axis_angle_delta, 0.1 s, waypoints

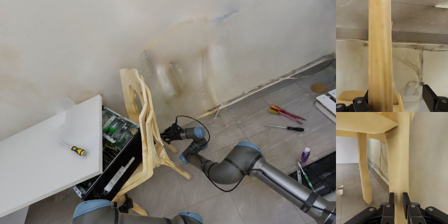R 763 405 305, 27 96 -12, 96 -26 8, 17. L 387 692 284, 91 34 -23, -35 94 -2, 77. Camera -2 -10 1349, 66 24 -71, -5 -93 -35

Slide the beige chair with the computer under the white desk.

right position: -0.4 0.8 0.2; rotation: 0.63 0.51 0.58 0.1; gripper: 1.6
left position: 0.0 1.3 0.2; rotation: -0.56 0.01 0.83 0.5; gripper: 7.6
